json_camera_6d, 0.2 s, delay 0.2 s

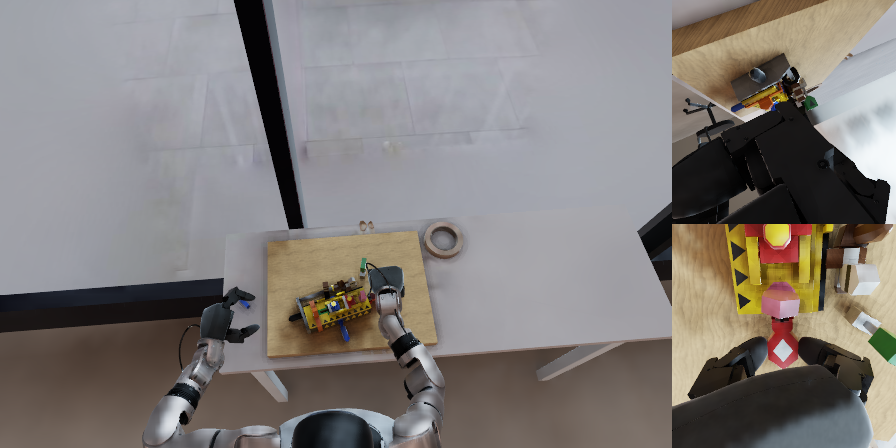R 118 182 1182, 4 49 87, -30 -83 48, 27, tips -12 59 127, -12 94 124, -47 34 57. L -196 207 1061, 88 -9 47, -15 -99 8, 54, tips 30 44 122, 32 108 127, 51 33 44. Camera 1173, -2 -49 -87
{"right": {"position": [0.118, 0.182, 1.182], "rotation": [-0.953, 0.281, -0.116, -0.302, -0.825, 0.478], "gripper": 0.027, "thumb": [-0.012, 0.059, 0.127], "index": [-0.012, 0.094, 0.124], "middle": [-0.047, 0.034, 0.057]}, "left": {"position": [-0.196, 0.207, 1.061], "rotation": [-0.457, 0.142, 0.878, -0.145, -0.986, 0.084], "gripper": 0.054, "thumb": [0.030, 0.044, 0.122], "index": [0.032, 0.108, 0.127], "middle": [0.051, 0.033, 0.044]}}

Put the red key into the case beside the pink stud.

{"right": {"position": [0.115, 0.182, 1.181], "rotation": [-0.948, 0.290, -0.130, -0.316, -0.819, 0.479], "gripper": 0.045, "thumb": [-0.012, 0.053, 0.128], "index": [-0.013, 0.098, 0.125], "middle": [-0.047, 0.034, 0.057]}, "left": {"position": [-0.196, 0.207, 1.061], "rotation": [-0.457, 0.141, 0.878, -0.146, -0.986, 0.082], "gripper": 0.060, "thumb": [0.029, 0.045, 0.122], "index": [0.032, 0.108, 0.127], "middle": [0.051, 0.033, 0.044]}}
